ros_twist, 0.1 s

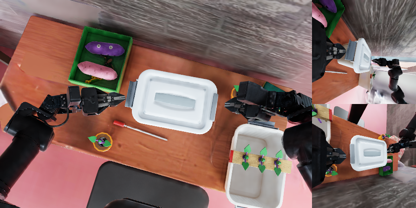R 408 -146 155, -4 57 -82, 100 5 -1, 0. L 349 187 88, 41 -87 -27, -91 -42 0, 0. Camera 203 27 1049, 17 5 -99, 27 -96 0

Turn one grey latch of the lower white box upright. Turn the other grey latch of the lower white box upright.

right_twist: {linear: {x: -0.009, y: 0.001, z: -0.007}, angular: {x: 0.00, y: 0.00, z: 0.00}}
right_gripper: {position: 0.000}
left_twist: {linear: {x: 0.001, y: -0.038, z: -0.064}, angular: {x: -0.10, y: -0.03, z: 0.14}}
left_gripper: {position: 0.000}
